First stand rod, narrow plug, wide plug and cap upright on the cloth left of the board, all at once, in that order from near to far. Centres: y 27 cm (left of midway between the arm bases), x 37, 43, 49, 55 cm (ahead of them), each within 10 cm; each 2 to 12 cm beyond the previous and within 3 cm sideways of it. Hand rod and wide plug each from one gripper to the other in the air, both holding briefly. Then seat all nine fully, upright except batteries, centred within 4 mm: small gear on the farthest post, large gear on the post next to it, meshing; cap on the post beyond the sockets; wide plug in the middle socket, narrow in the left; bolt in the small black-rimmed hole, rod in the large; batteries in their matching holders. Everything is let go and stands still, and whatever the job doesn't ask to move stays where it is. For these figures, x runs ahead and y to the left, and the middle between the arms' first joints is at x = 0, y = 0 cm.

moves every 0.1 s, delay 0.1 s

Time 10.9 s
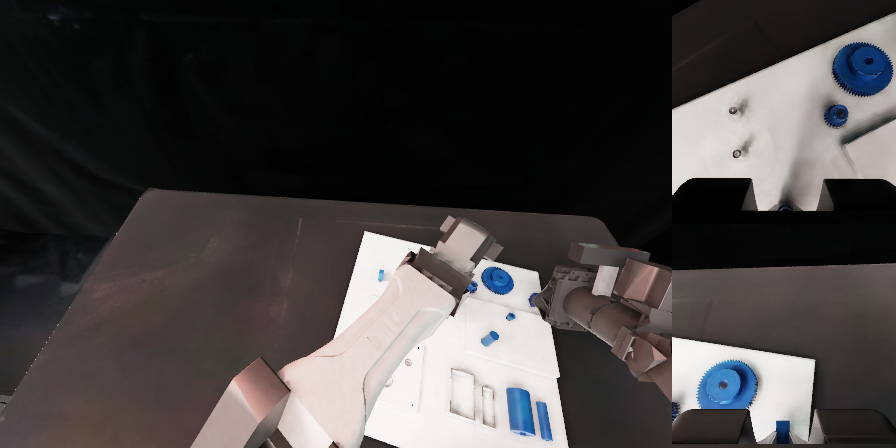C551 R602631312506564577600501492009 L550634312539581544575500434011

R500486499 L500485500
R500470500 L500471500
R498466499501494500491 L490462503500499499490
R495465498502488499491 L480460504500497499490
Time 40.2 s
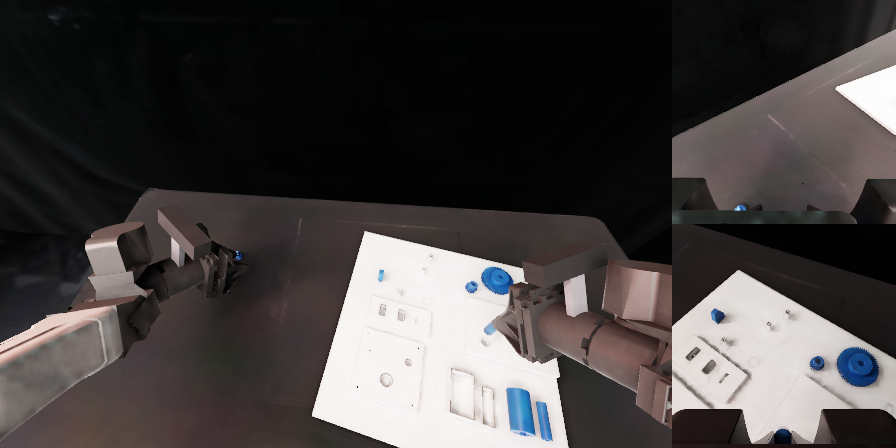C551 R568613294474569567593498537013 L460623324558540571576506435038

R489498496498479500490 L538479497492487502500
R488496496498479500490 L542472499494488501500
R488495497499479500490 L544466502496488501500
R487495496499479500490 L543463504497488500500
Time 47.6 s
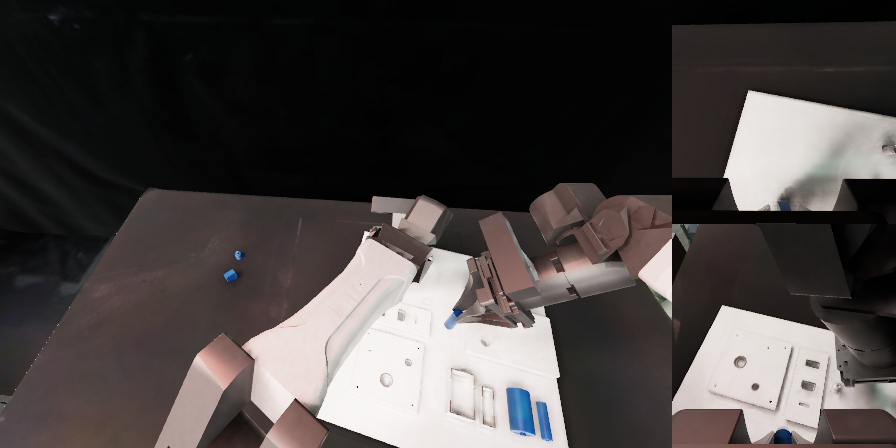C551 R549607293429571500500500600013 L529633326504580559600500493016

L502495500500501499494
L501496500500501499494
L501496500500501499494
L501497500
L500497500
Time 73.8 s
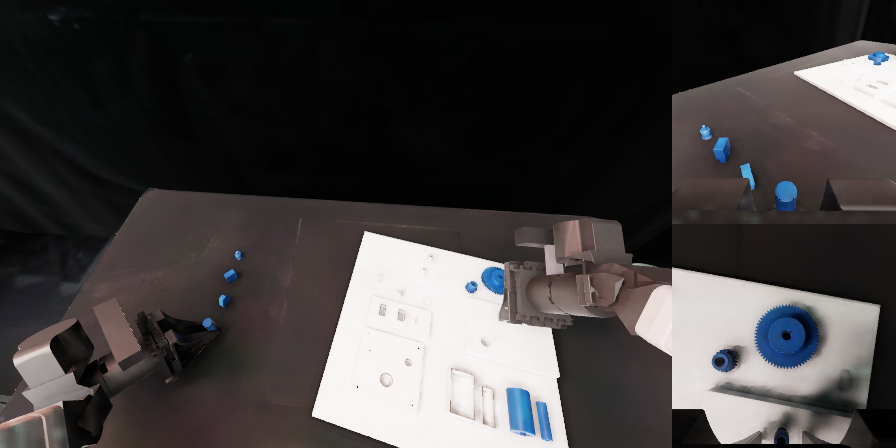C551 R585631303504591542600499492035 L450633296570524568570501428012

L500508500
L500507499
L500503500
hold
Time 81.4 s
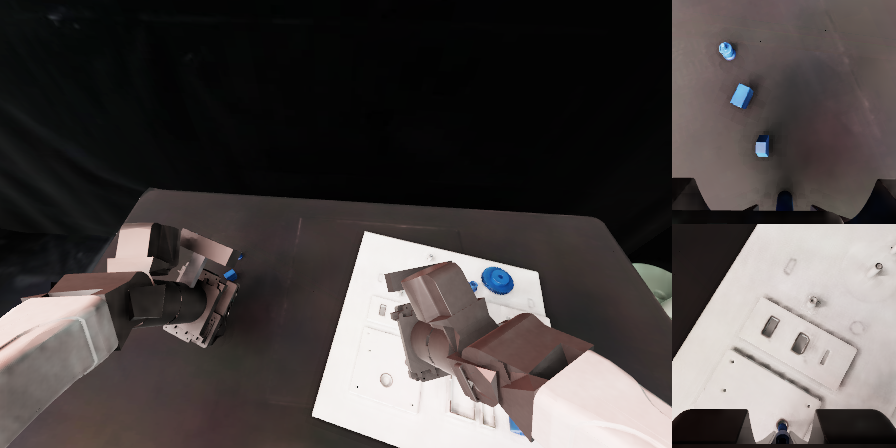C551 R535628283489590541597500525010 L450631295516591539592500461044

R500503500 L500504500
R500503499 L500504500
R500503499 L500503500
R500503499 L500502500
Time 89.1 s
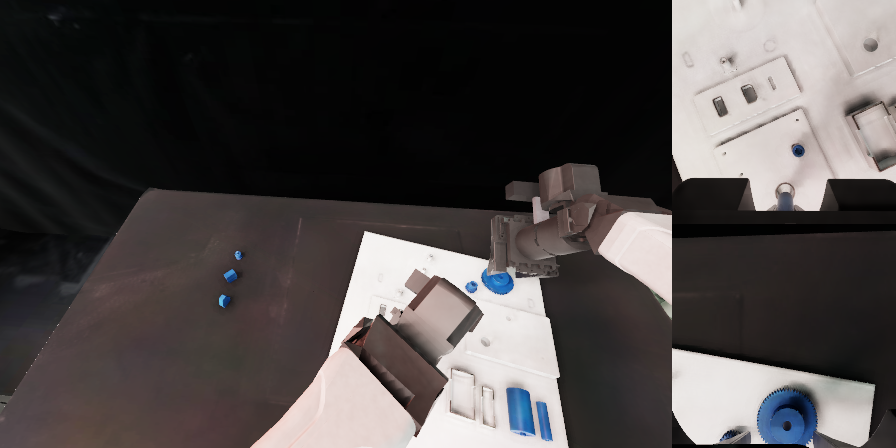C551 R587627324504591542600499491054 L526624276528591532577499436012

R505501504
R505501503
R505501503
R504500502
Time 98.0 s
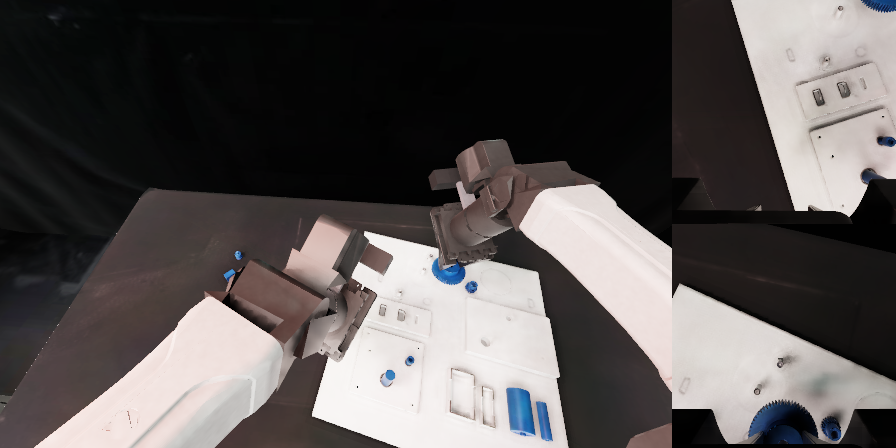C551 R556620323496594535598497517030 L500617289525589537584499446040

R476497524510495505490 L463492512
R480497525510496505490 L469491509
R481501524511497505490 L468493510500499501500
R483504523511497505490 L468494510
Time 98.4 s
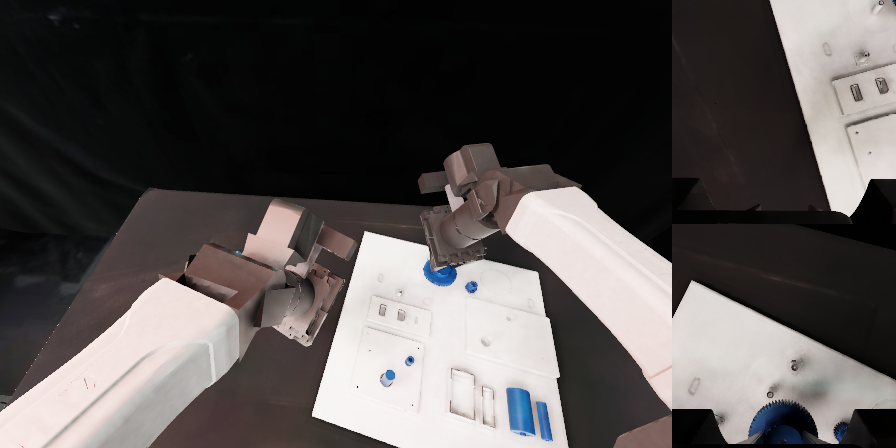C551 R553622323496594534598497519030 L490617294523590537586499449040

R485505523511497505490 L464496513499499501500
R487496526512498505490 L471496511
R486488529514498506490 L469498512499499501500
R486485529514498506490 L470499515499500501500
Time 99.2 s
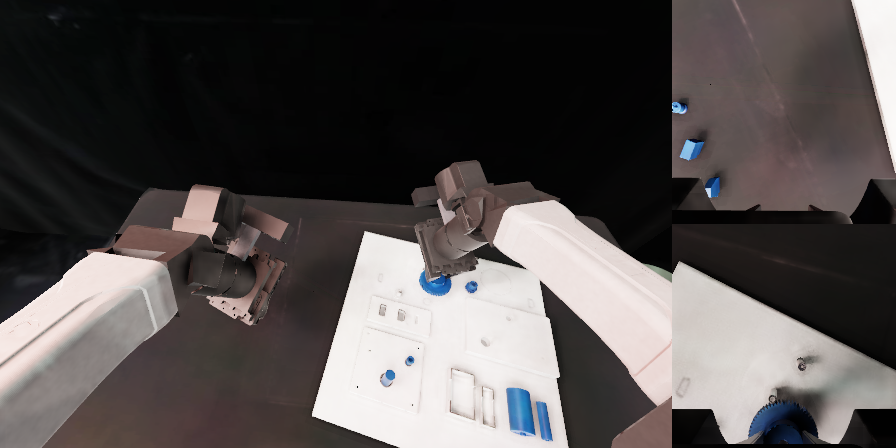C551 R553629321496595532598497520030 L468621300519591536589499455040

R487482529513498505490 L467496524502499500500
R487483529513498505490 L473495521
R487485528513498505490 L474497518502499500500
R490491521510499504490 L479498515502499500500
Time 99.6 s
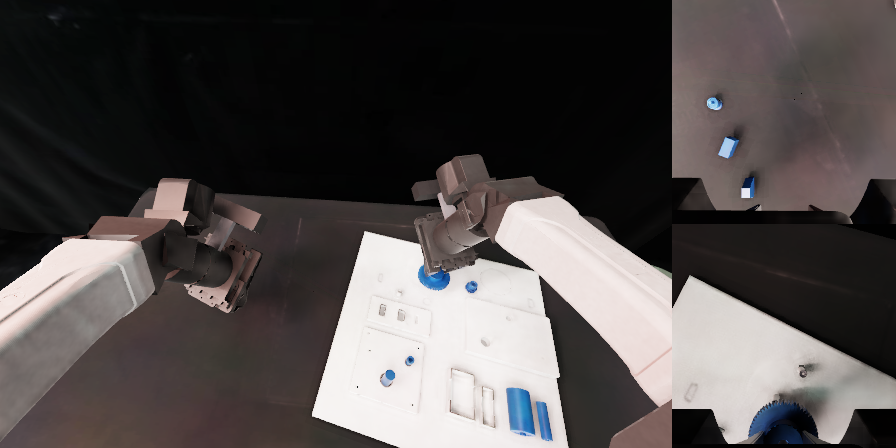C551 R551625326493592538598499521030 L458623305518591537591499458040

R499502502 L481498516
R506508490496501498490 L484497516502499500500
R508509488494501497490 L487494516503499500500
R508509488494501497490 L493495513504500500500
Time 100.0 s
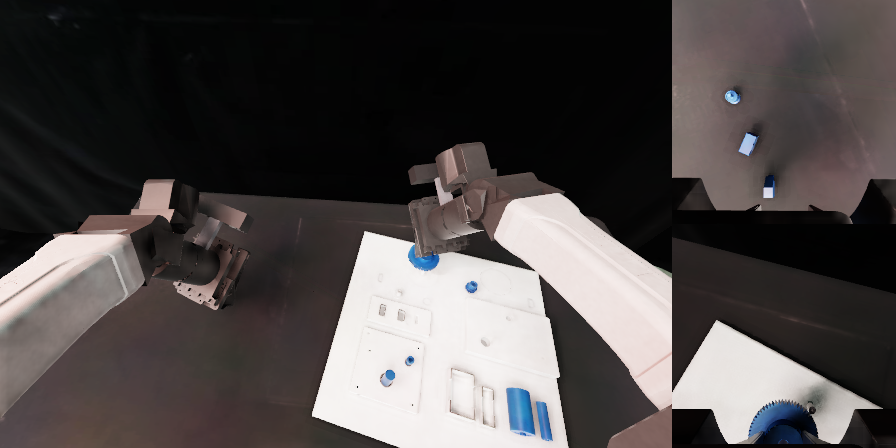C551 R548623331489588547597501523030 L452626307518592535591498459040

R507506489495501498490 L497497511504501500500
R506505491496501498490 L499500510503501500500
R504505493497501498490 L499503508
R503501496 L499507505
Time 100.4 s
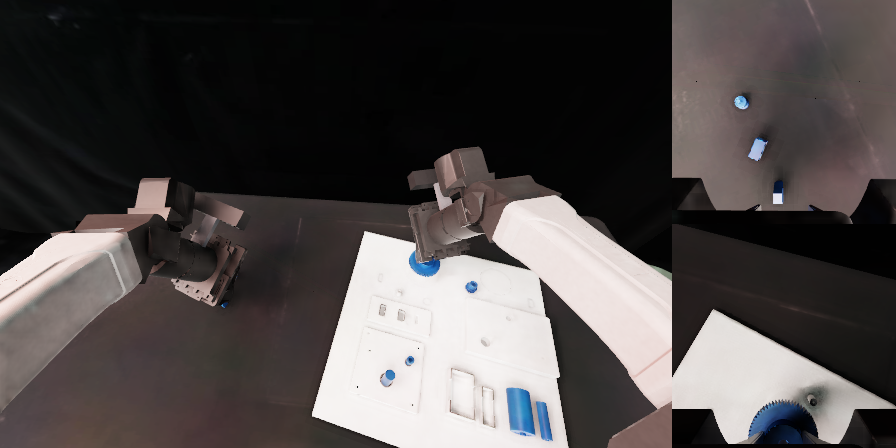C551 R548625329489590543597501523030 L451626309517591538591500459040

R502499499 L499508503
R502498501 L499506503
R501498501 L499503504
R501498501 L499499505
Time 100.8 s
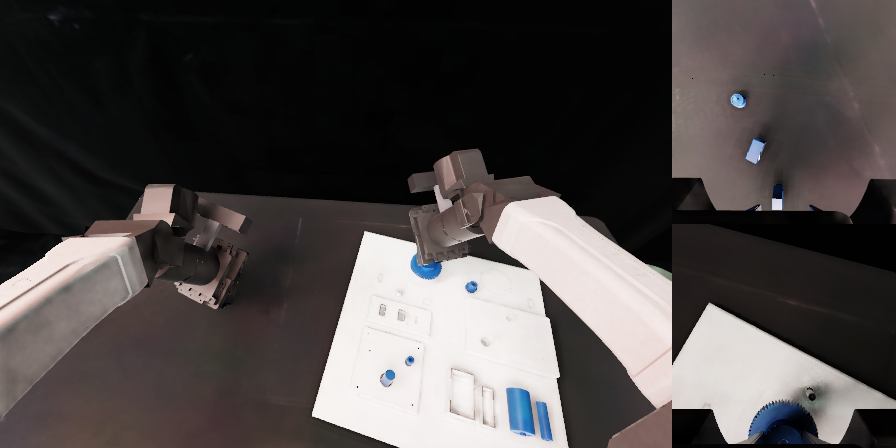C551 R549625328491590542598500522030 L451629309518591537591499459040

L499498505
R500498501 L499498504
R499498501 L499498503
R499498501 L499498503
L499497503
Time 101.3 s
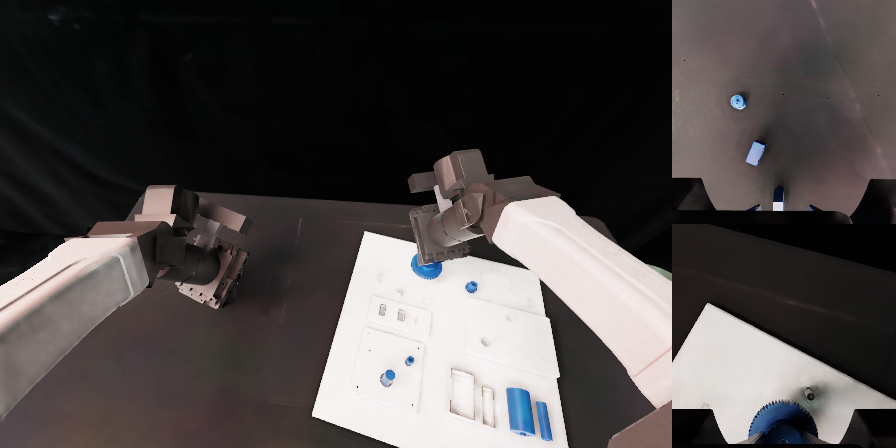C551 R549625328491590542598499522030 L451629309518591537591499458040

L499496503
L499496503
L499496503
L500497502
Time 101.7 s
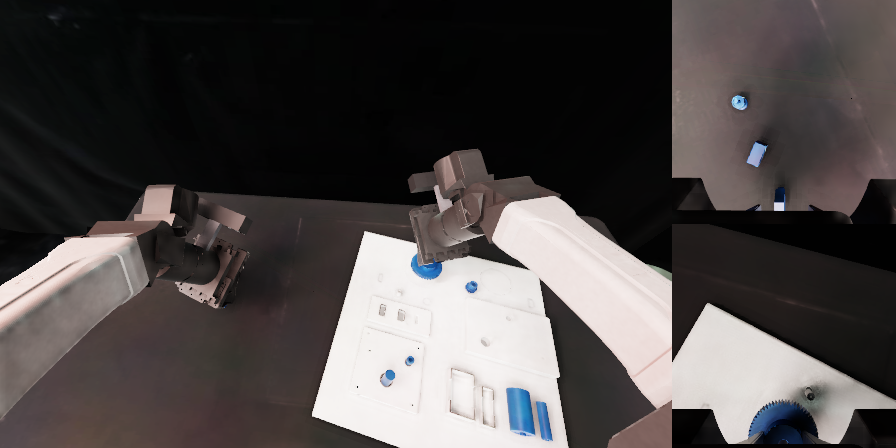C551 R549625328491590542598499522030 L451629309518591538591500458040

hold
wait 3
R500502502500499500490 L499505499500494500500
R501505502500498499490 L497509500500488499500
R500506502 L497513500500488500500
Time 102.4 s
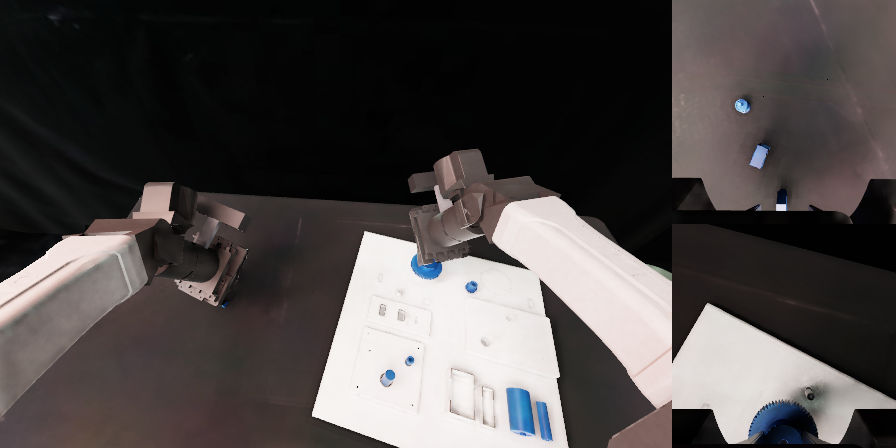C551 R549625328491590542598499522030 L451629310517591539591500460040

R500507502 L497516499500491500500
R500508502 L497516498499494501500
R501509501 L498515498499495501500
R500509501499498499490 L498513499500496501500
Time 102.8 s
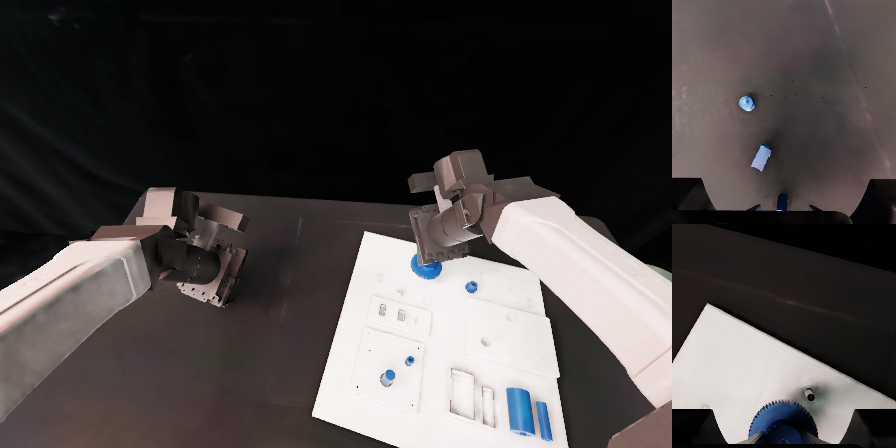C551 R549625328491590542598499522030 L451631310516590540594499465040

R500509501 L498511498500497501500
R500508502 L498510497499497501500
R501509502 L498508497499497501500
R501509502498498499490 L498508497499497501500
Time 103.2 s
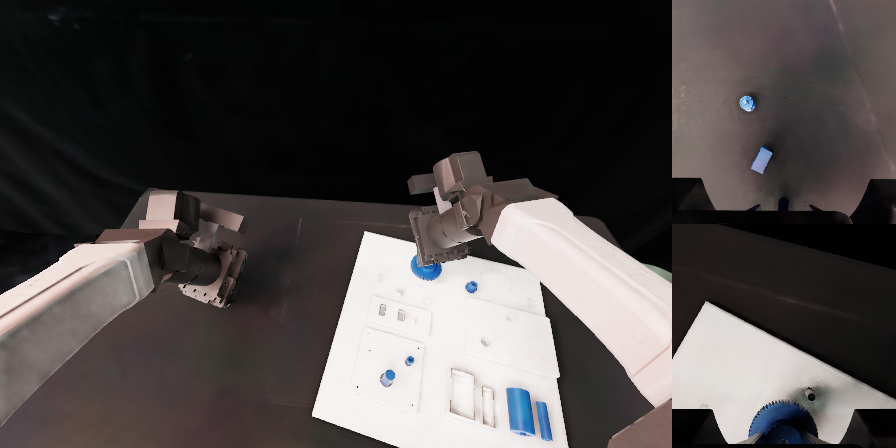C551 R549626328491590542598499522030 L451632311516590540594499466040

R500510502 L498507497499497501500
R500512501498498499490 L498507497499497501500
R500513501498498499490 L498506497
R500515501497498499490 L499504498
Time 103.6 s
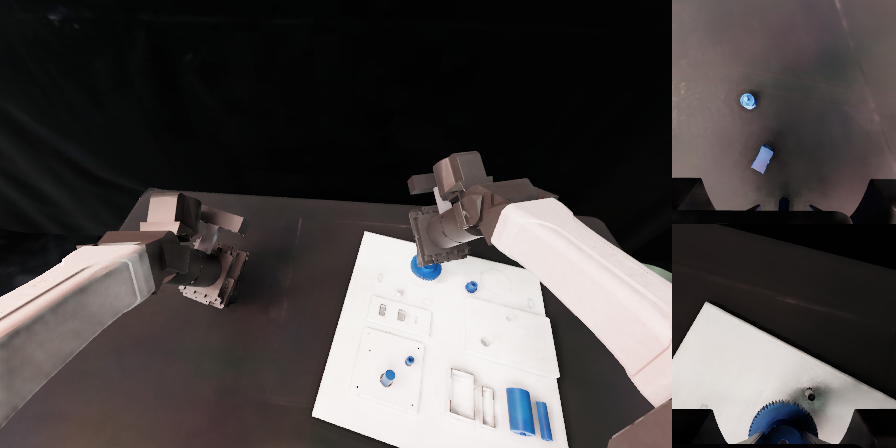C551 R549626328491590542598499522030 L451634310515590540595499467040

R500516501497498499490
R500516501497498499490
R500516500497498499490
R500516501497498499490
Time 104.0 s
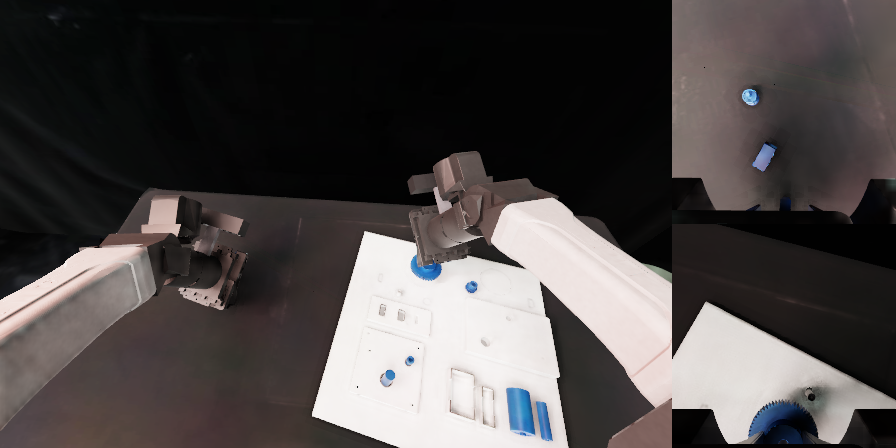C551 R549626328491590542598499522030 L450634310514591540595500469040

R500516501497498499490
R500514501497498499490
R499507501
R500502499
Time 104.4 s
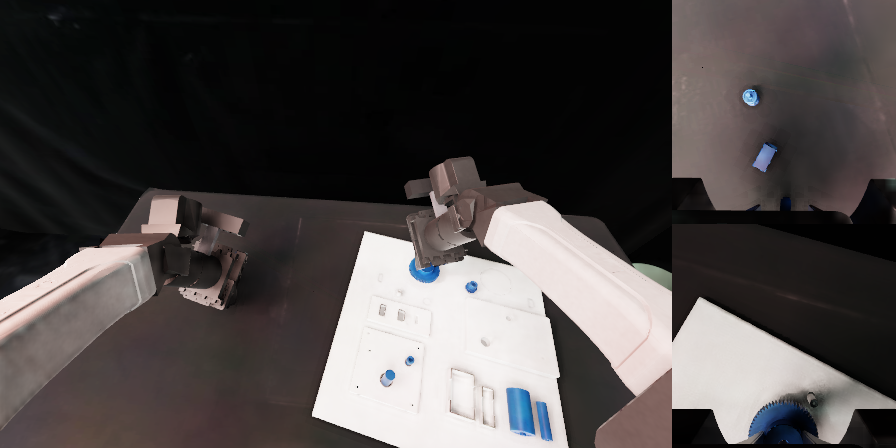C551 R549630328492591540597499523030 L450634310514591540595500469040

R500497499
R499496499
R500497499
R500497499
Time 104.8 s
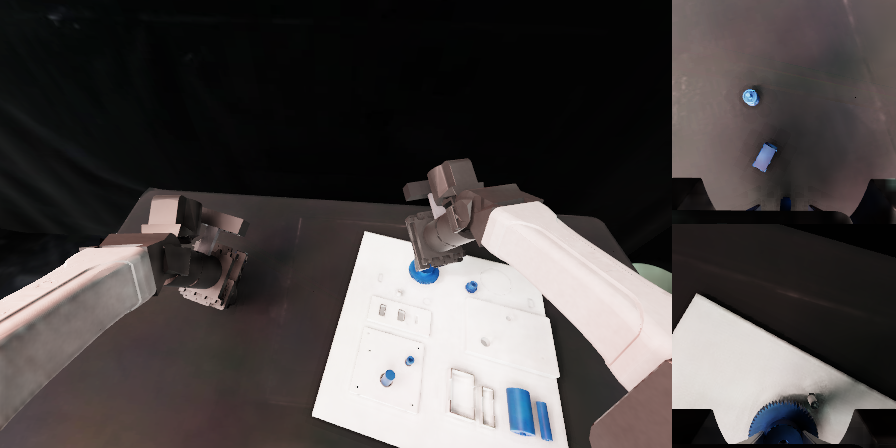C551 R549631328492592539597499524030 L450634310514591540595500469040

R500497499
R500498499
R500498500
R500498499
R500498499
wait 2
R500502500502500500490 L500500499500501500460
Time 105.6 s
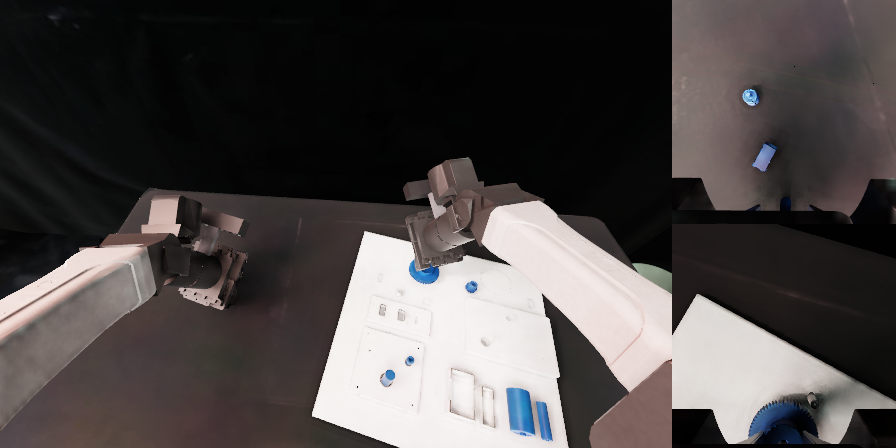C551 R549630328492592539597499524030 L450634310514591540595500469040

R500505500 L500500500500501500460
R500507500503500501490 L500500500500500500474
R500505500503500501490 L500499500500500500494
R500502500503500501490 L500499500500500500494
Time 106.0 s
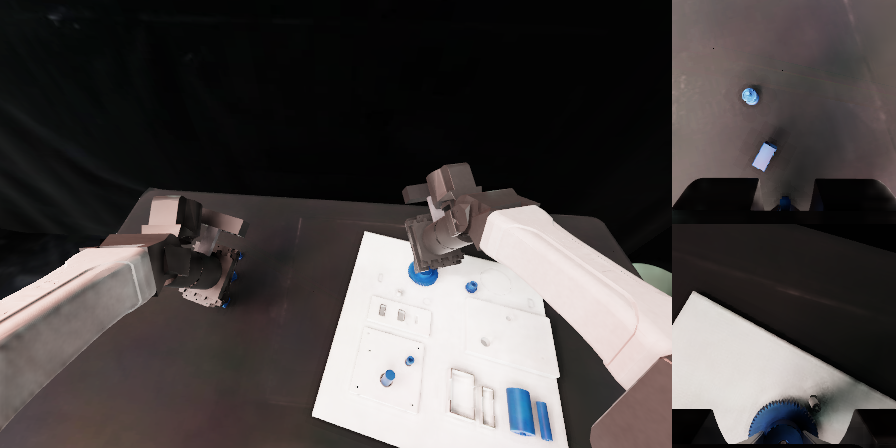C551 R549633328492591540597499524030 L450634310514591540595499469006

R500503500 L500499500500500500494
R500504500
R500504500
R500504500
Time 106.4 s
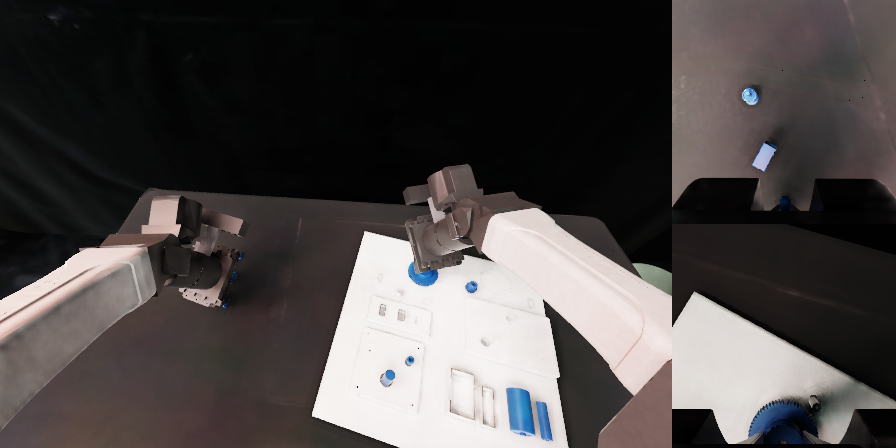C551 R549633328491591541597499524030 L450634310514591540595499469006

R500504500
R500504500
R500504500
R500504500
R500504500
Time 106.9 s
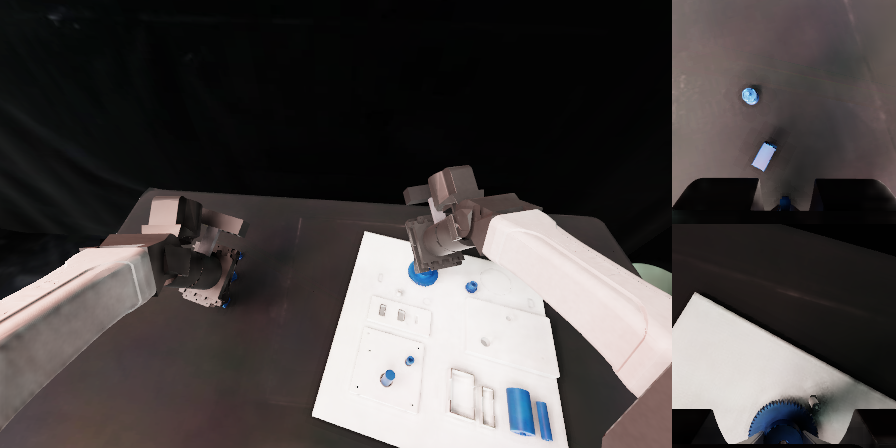C551 R549633328491590542597499524030 L450635310514591540595499469006

R500504500
R500504500
R500504500
R500504500
R500504500
R500503500
R500498500501500500521 L500486501
R500492501502500500521 L500472501
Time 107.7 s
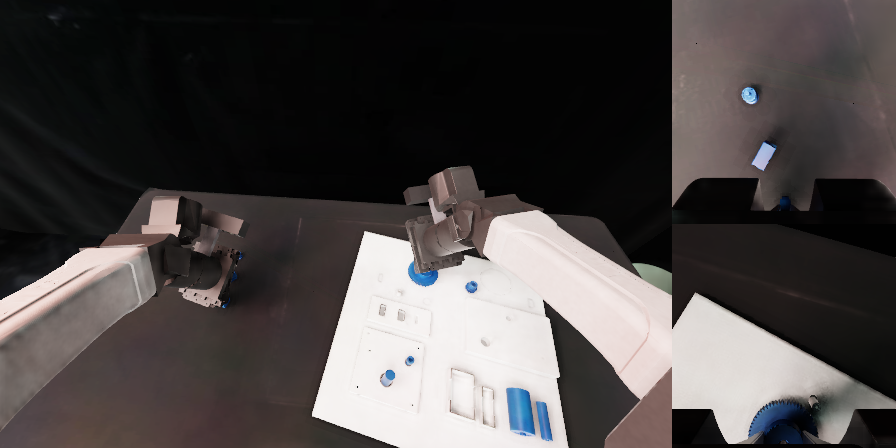C551 R549633328491590542597498524030 L450634310514591539595499469006

R500477502505500501520 L515464500
R496463502507500503500 L530460500
R502457498507502503500 L542467497502498500494
R511451495508504503500 L549474495
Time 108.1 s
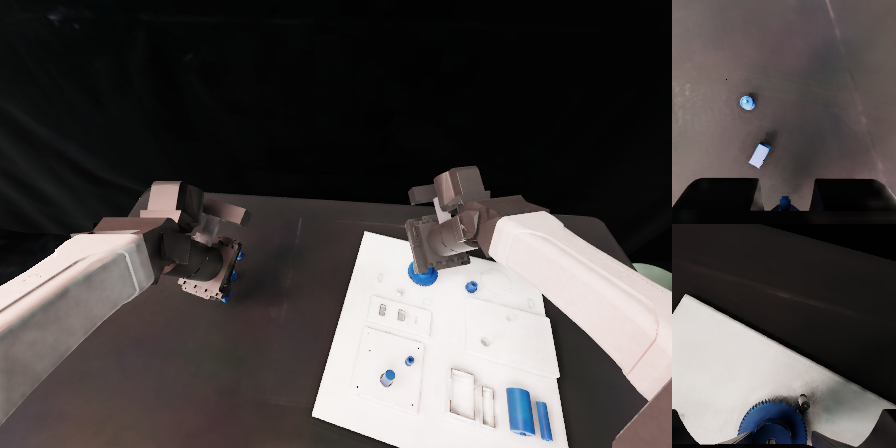C551 R551632329492590544597498522051 L454627310514591538595499468006

R519450492507507503500 L545481496501496500494
R530460489507509503488 L539484497501495500494
R539471488506510502488 L537484499502494500494
R544480484505510502495 L538485500503494500494
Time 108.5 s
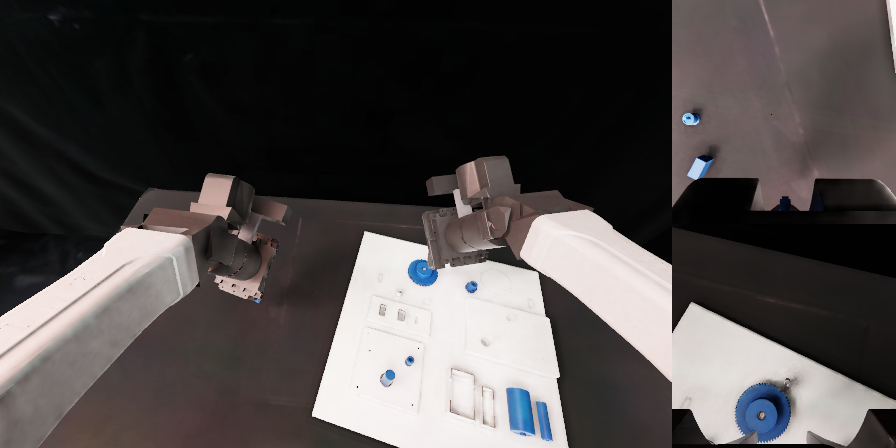C551 R557623326493587548598498518038 L470624308515592537594498466006

R530481492505507502505 L527488501503494500494
R523484497506506502500 L529490501502495500494
R518485500508505502500 L531492501501495501494
R519489498508506502500 L537492502501495501494
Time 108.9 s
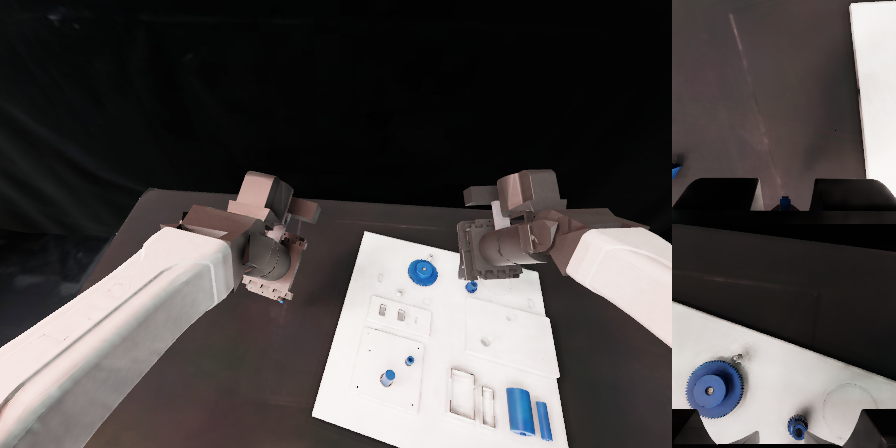C551 R569625321497588548600499508039 L481621307515591539595498468006

R514493500507504501500 L544496501501496501494
R510494506507503501500 L545501498499495501494
R503495509506502501500 L541504497498495501494
R499491509506501501500 L540503498499494501494
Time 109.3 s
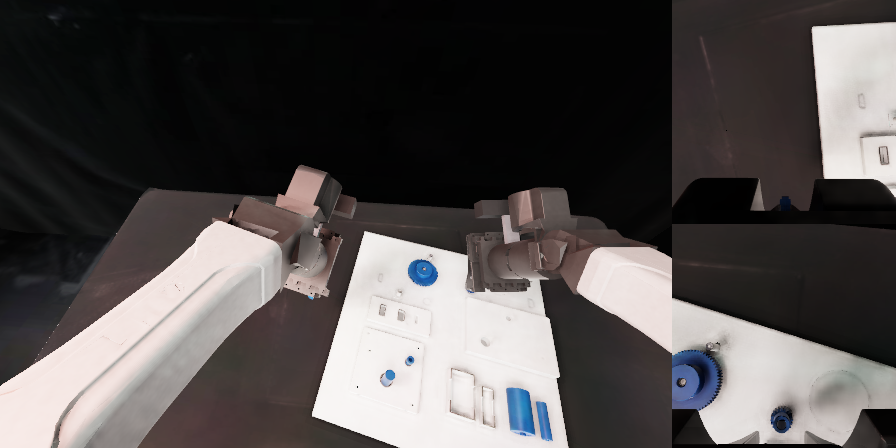C551 R573630318499588548600499505039 L496618308515590540595499468006

R498488509505501501500 L540502498499494501494
R498487507504501501500 L540502498500494501494
R499487506504501500500 L542502498500495501494
R499487505503501500500 L541504497499495501494
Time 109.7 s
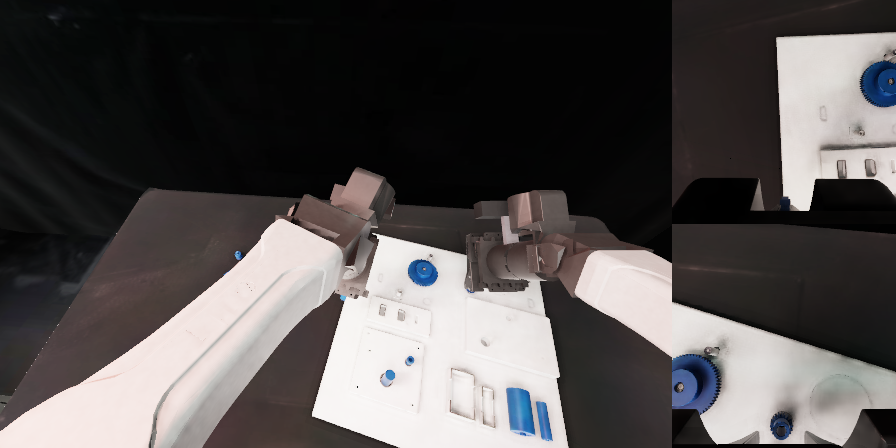C551 R573630319498587550600499505039 L510617307514590540595498469006

R499488505503501500500 L538504498499495501494
R499488504 L525505498499495501494
R499488504 L518510498499495502494
R500488504 L514513499499495502494
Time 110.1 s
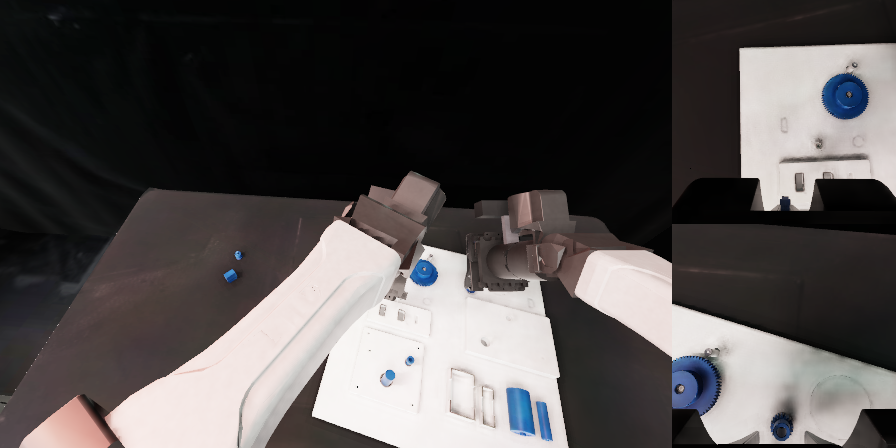C551 R573630319498587550600499504039 L522617307515590540595498470006

R500489504 L514515501499495502494
R500490503 L514514500499497502494
R500494501 L510514500
L505513501
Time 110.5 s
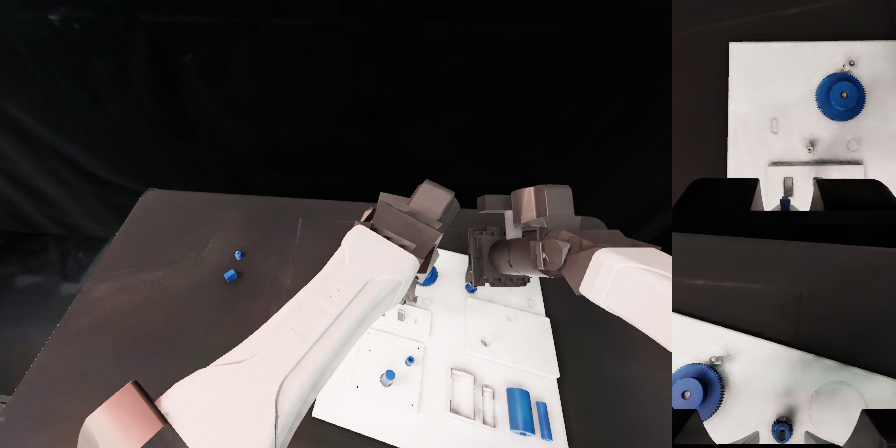C551 R573627321498585553600500504039 L526621306513591539596499472006

R501503497 L502513502
R501504496 L502515503
R501503497 L502518503
R501503498 L502519503
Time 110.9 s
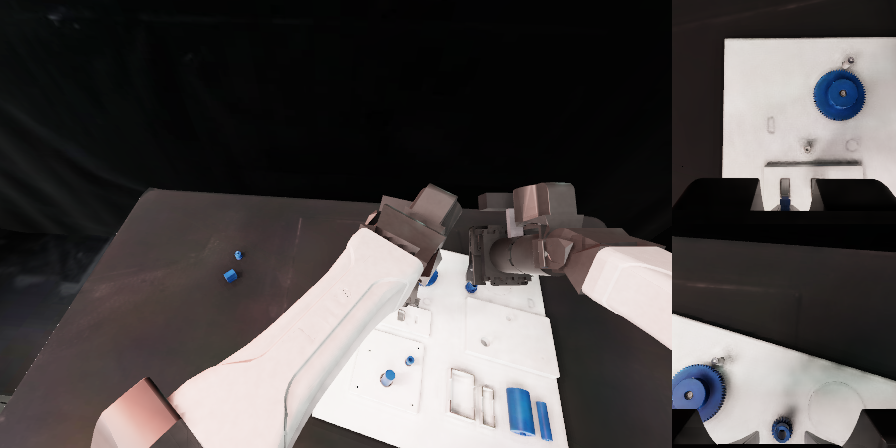C551 R573626321498585553600500504039 L527622306512591539596499472006

R500503498 L502516503
R500503499 L502513503
R500502499 L502511503
R500502499 L502511503
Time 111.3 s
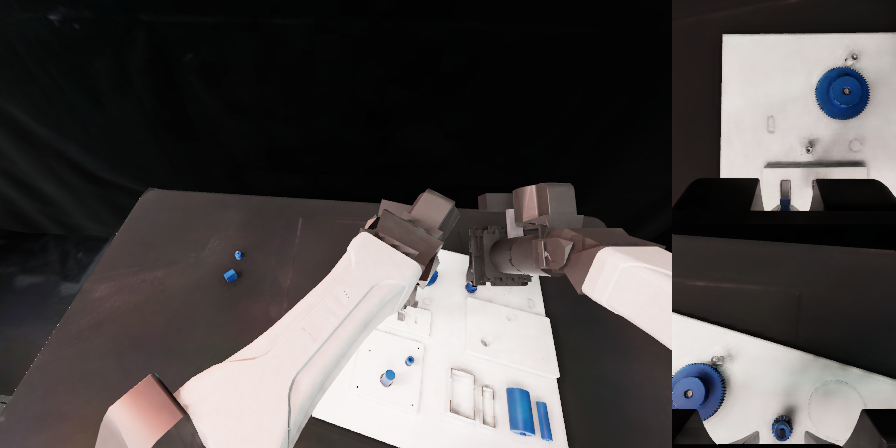C551 R573626320498585553600500504039 L526624306512591539596499473006

R500502499 L502510503
R500502499 L502510503
R500502499 L502509502
R500502499 L501508501
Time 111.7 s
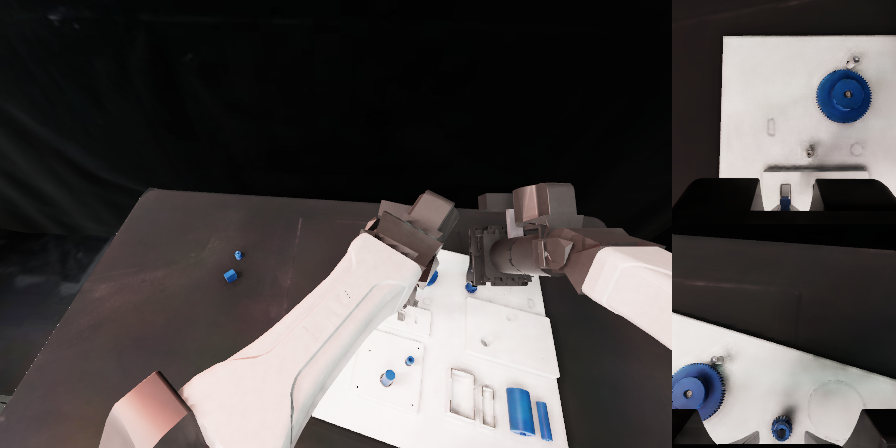C551 R573626320499585553600500503039 L527625307512591540596499473006

R500502499 L501504499
R500502499
R500502499
R500502499
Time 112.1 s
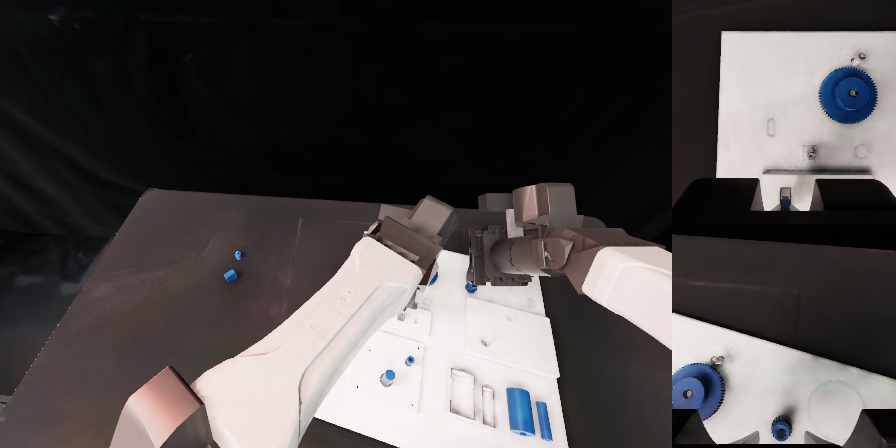C551 R573626320499585553600500503039 L527627307511591540597500474006

R500502499
R500502499
hold
hold
hold
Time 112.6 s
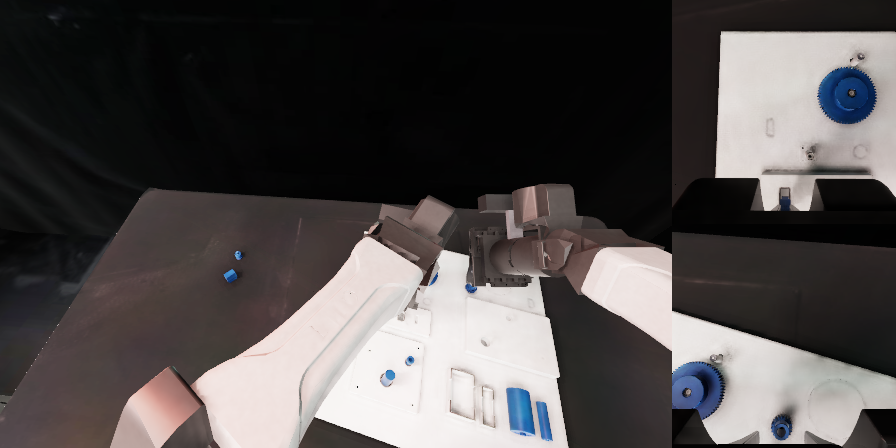C551 R573627320499585552600499503039 L527627307511591540597500474006

hold
R500505501 L500502501
R500508501 L501505501
R500508501 L501505501
R500508503 L500506501
R500509505 L500507500
R500508506 L500506500
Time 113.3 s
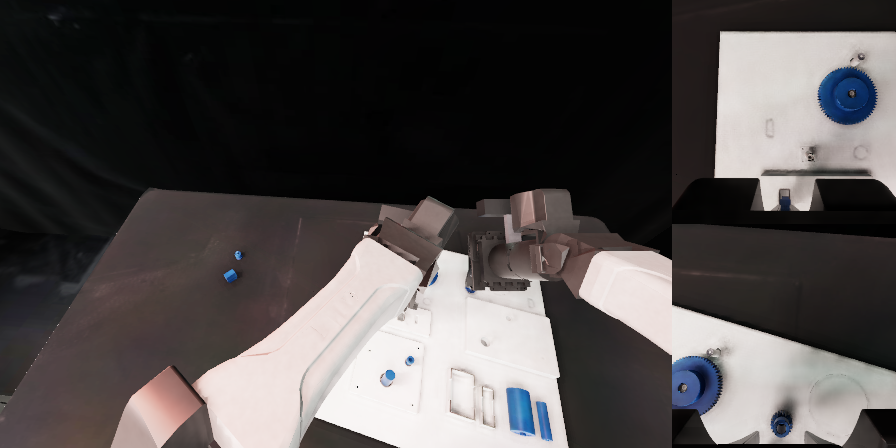C551 R573629319499586551600499503039 L527628307511591540597500474006

R500509505 L500506501
R500509506 L501504501
R500510505 L501504501
R500510505 L501504501
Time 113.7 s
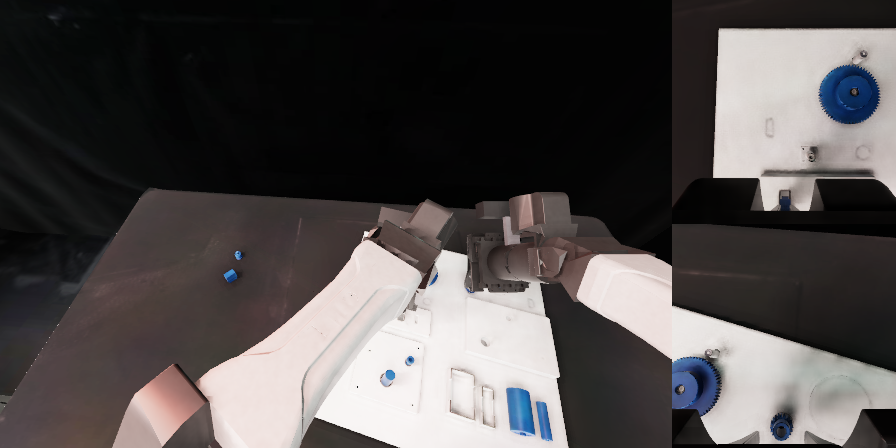C551 R573630319499586552600499503039 L527629307511591540597500474006

R500510504 L500503501
R499509504 L501503501
R500509504 L501502501
R500508504 L501502501
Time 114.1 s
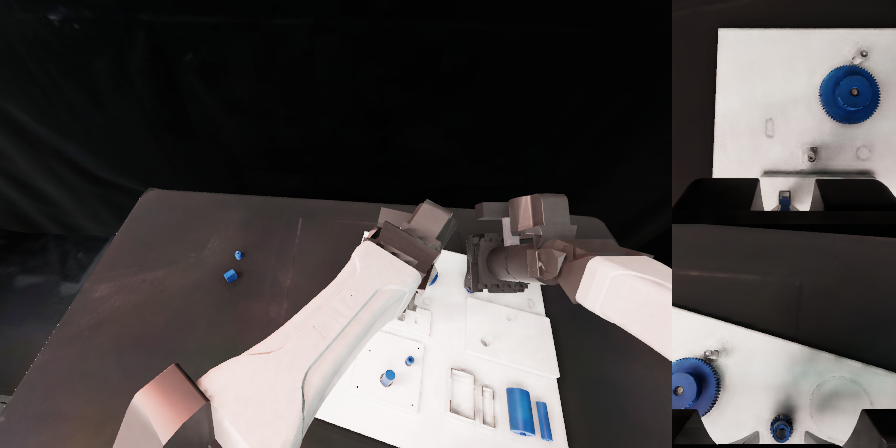C551 R573630319499585552600499503039 L527629307511591540597500474006

R500508504 L500503500
R500508503 L500502500
R500505502
R500502501
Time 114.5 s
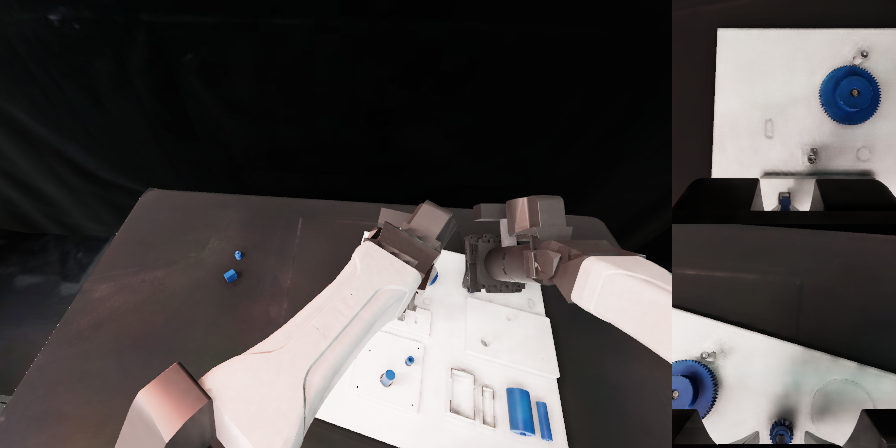C551 R573632320499585552600499503039 L527629307511591540597500474006

hold
R500498501
hold
hold
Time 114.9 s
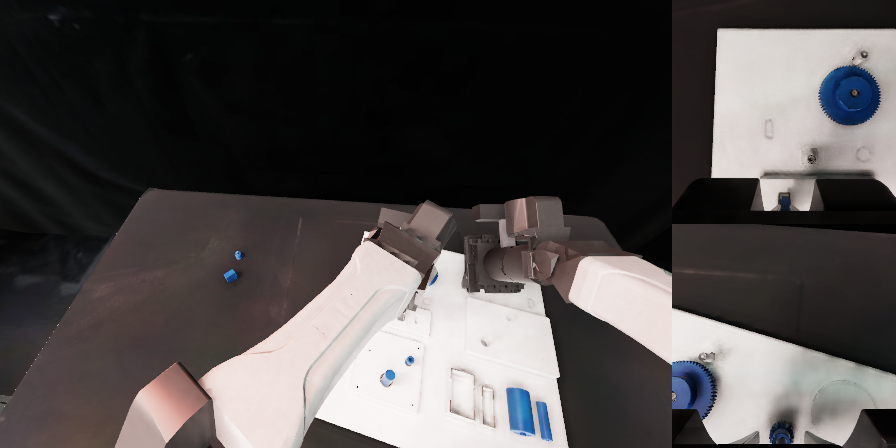C551 R573633320499585552600499503039 L527629307511591540597500474006

hold
R500499500500499500461 L500502500
R500499500500500501461 L500502500
R500499500500500501475 L500503500500501501494
R500500499500500500488 L499503500
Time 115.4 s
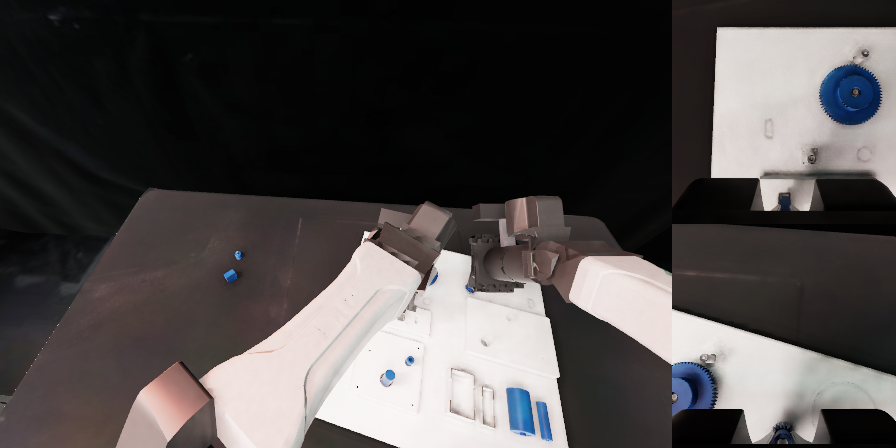C551 R573632320498585553600500504012 L527630307511591540597500474006

R499500499499499500488 L499504500
R499500499499499500488 L499504500499501501494
L500503500
L500503500
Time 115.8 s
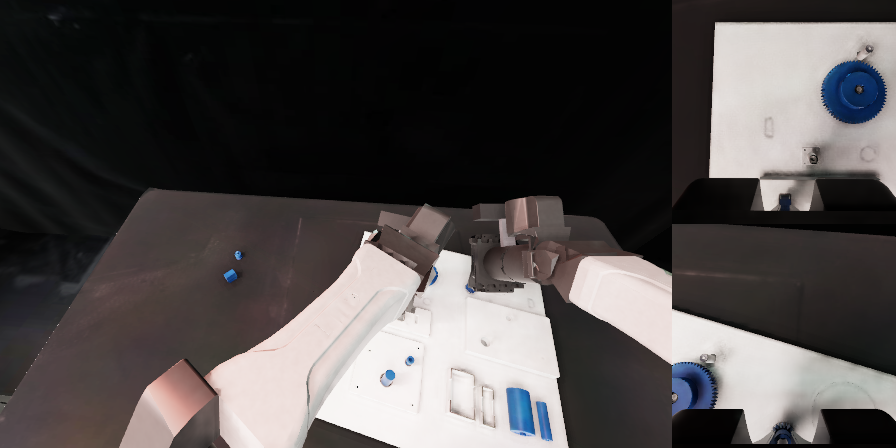C551 R573632320498585553600500504012 L527631307510591539597500474006

hold
L500498500
L500498500
L500497500
L500498500
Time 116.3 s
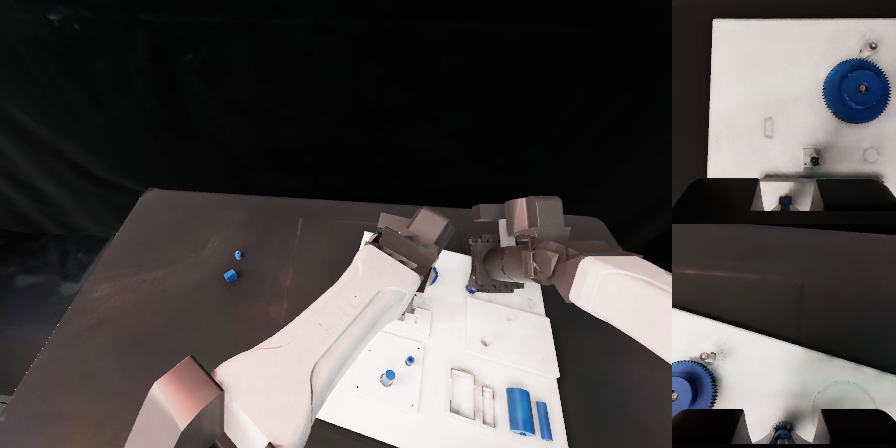C551 R573633320498585552600499504012 L527632307510592539597500474006

L500498500
L500498500
L500498500
L500498500
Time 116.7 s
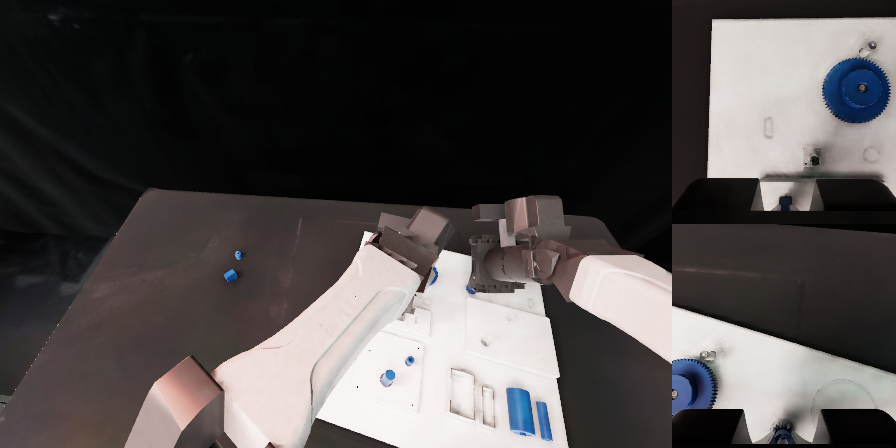C551 R573632320498586552600499504012 L527632307510592539596501473006

L500498500
L500498500
L500498500
L500498500
L500501500500499499494
L500504500501499499494
L500504500
L500504500
L500503500
L500502500
hold
